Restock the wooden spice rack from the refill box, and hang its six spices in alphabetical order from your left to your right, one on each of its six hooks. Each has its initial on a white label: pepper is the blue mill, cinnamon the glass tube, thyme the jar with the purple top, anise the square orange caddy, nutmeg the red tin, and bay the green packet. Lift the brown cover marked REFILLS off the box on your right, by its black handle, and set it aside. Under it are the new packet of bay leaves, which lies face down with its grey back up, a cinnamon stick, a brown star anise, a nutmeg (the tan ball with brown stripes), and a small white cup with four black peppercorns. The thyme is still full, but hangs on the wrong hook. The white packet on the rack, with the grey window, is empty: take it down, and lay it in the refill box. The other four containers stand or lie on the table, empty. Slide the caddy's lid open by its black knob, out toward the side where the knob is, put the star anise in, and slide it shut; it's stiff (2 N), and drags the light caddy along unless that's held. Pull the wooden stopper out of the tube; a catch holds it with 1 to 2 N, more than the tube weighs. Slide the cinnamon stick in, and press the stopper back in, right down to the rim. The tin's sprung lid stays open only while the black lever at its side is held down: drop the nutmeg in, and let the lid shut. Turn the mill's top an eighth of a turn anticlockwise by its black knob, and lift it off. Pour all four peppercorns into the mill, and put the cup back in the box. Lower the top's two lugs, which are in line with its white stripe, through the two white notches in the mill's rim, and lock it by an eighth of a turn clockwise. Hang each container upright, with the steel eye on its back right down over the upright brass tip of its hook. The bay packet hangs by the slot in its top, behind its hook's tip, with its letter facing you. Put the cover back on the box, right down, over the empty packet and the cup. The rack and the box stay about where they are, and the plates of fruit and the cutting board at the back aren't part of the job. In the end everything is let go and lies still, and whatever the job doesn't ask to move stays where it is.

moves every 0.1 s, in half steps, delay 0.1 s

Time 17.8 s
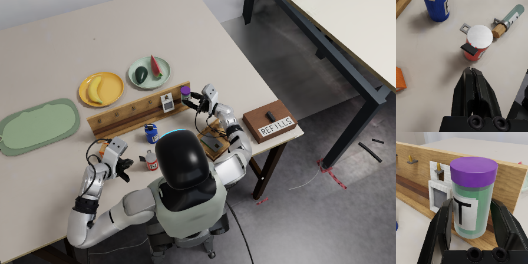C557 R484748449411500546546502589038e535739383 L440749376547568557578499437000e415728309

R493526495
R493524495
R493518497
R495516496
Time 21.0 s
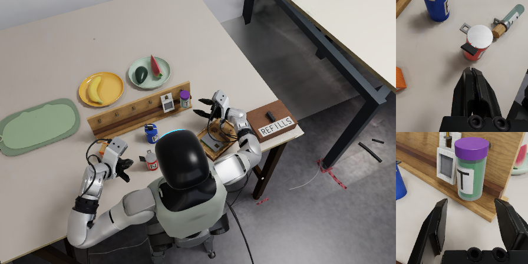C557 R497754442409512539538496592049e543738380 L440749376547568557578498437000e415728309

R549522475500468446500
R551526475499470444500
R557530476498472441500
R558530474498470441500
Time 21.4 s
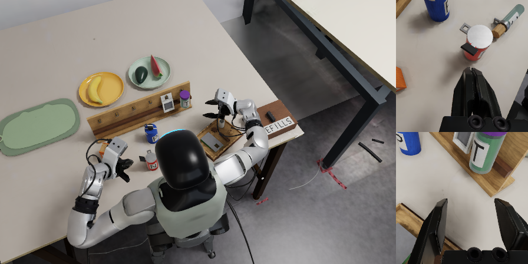C557 R505756437411541521516485598049e547730382 L440749376547568557578498437000e415728309

R559528476500470442500
R563528478500472442493
R564528476501472440493
R564526476501470440491
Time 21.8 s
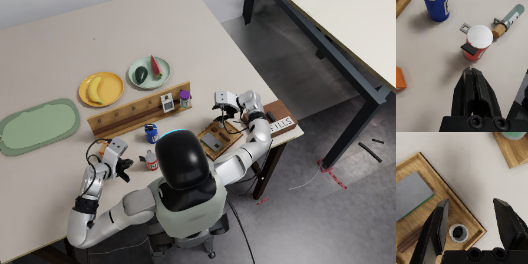C557 R513759433425566506494483598047e548724385 L440749376547568557578498437000e415728309

R564524476502470441495
R561522477502470441492
R563522478502470441494
R558518480501470444494
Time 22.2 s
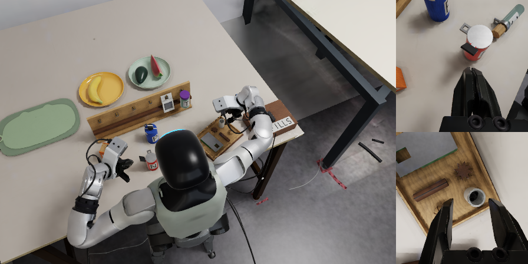C557 R524763429457590495467489594035e549719386 L440749376547568557578498437000e415728309

R555516481501472449500e506470500
R541510489502482462500e504472500
R530512490500490474500
R513510494497496490500
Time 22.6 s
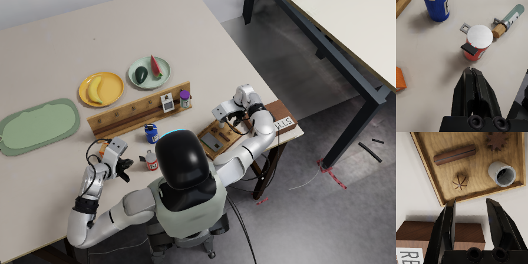C557 R532765426484598491451500587031e550715386 L440749376547568557578498437000e415728309

R510502502
R507498505
R505498504
R505498504
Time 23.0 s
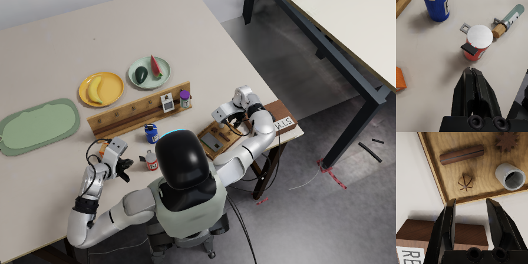C557 R533766425487599490449502586031e550714386 L440749376547568557578498437000e415728309

R504498506
R505498504
R503498503
hold
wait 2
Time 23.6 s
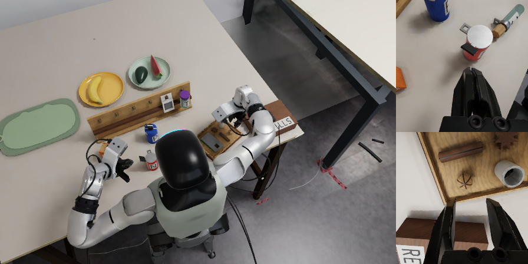C557 R533766425487599491450501586031e550715385 L440749376547568557578498437000e415728309

hold
R496524490
R491546479
R490556483
R492550493
R496532499
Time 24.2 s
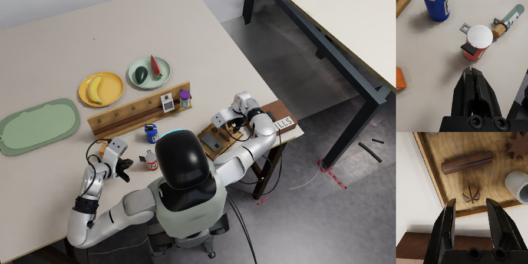C557 R532773423487599491450501587031e551717384 L440749376547568557578498437000e415728309

R501516496
R503506497501500498469
R501504496501500498469
R503502499499502497481
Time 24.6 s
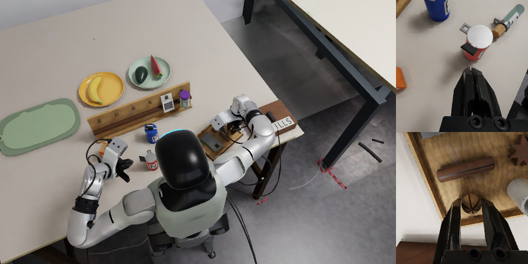C557 R532776423487599491450501587020e550718385 L440749376547568557578498437000e415728309

R503502499499500497481
R503502497498500499481
L512514513500502500500
L524528527500506500500
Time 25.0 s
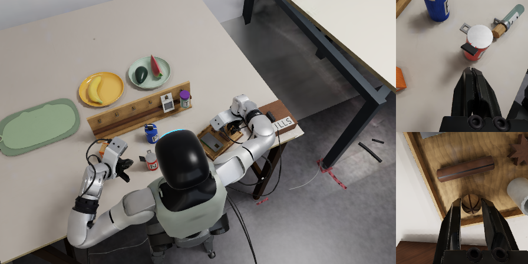C557 R532776423487599492450501587020e550718385 L441749377547568557578499437000e415728310

L531540534499508497500
L532548532496506499500
R501482498 L518546520
R501464498 L504540506
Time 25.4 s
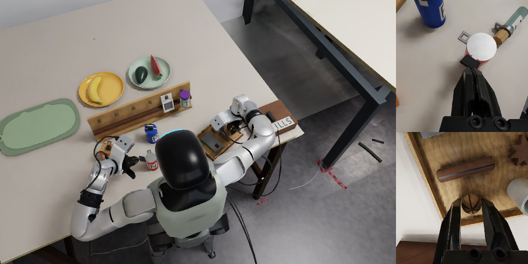C557 R532776423487599491450501586020e551717384 L445755382549568555576498435000e415731315

R472450489499508508490e514464493 L496536500
R439446480499512519490e515462489 L499532502
R402460454494520532490 L503518503
R376470439491526539490 L504506501
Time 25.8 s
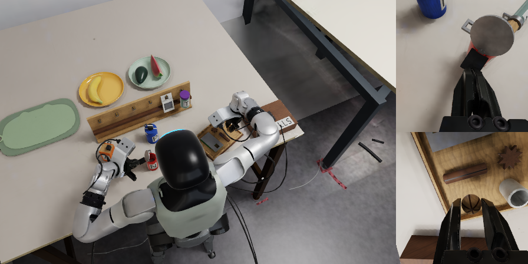C557 R527768420482598491454500589020e553713383 L444761382548569554576497435000e416733314

R361468433491530544490 L506500500
R358464436491530544490 L506500500
R362464436491532544490 L506500502
R365464434489532543490 L506500500
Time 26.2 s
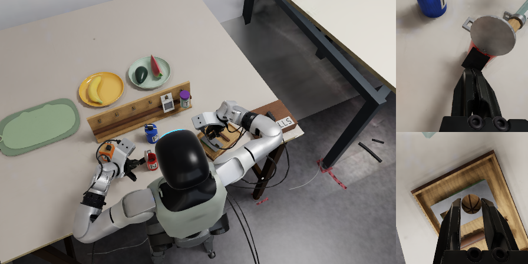C557 R504764409457590491471496596020e554712381 L444762382548569554576498435000e416733314

R364466430489530543490 L504498500
R365466433490528541490 L502498501
R370466432491528539490
R375466435491530539490
